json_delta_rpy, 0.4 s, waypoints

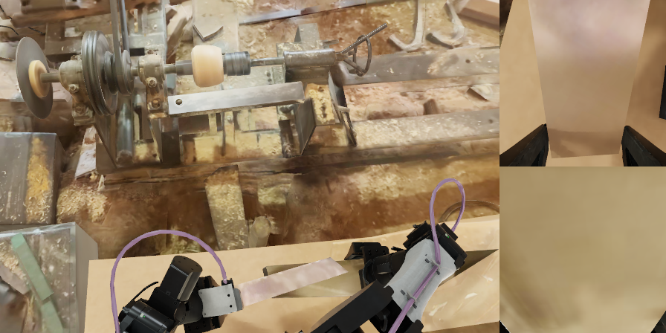R 152 -306 107, -2 43 -90, -100 0 2, 75. L 124 -15 91, 9 -53 -85, -99 -17 0, 50. Camera 80 -78 1011, 36 -3 -93, -7 -100 0

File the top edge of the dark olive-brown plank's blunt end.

{"right": {"position": {"x": -0.3, "y": 0.8, "z": -0.6}, "rotation": {"roll": 0.6, "pitch": 0.4, "yaw": 0.4}, "grip": 0.38}, "left": {"position": {"x": 8.6, "y": -26.0, "z": 24.0}, "rotation": {"roll": -3.4, "pitch": -2.3, "yaw": -2.8}, "grip": 0.51}}
